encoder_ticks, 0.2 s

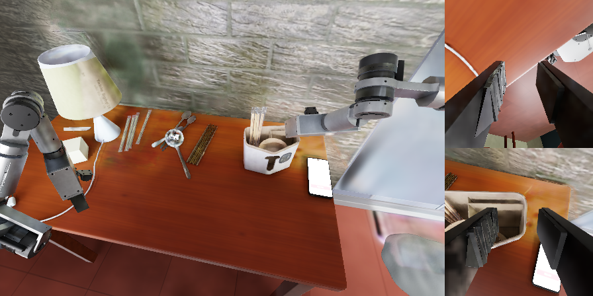R joints 5 51 15 -102 49 80 78, 655 -164 179, 63 11 -76, 18 -98 0, 42. L joints 47 75 -93 -112 -51 146 -8, 412 447 86, -24 1 -97, -68 -71 17, 33. Base. Head 6 48. Camera 174 4 621, 66 9 -74, 11 -99 -2
2109,2633,2222,890,2608,2957,2941,42,2586,2896,990,772,1467,3707,1962,33,0,0,2048,2115,2593

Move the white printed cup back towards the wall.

2101,2633,2223,899,2599,2946,2938,42,2586,2896,990,772,1467,3707,1962,32,0,0,2048,2114,2593
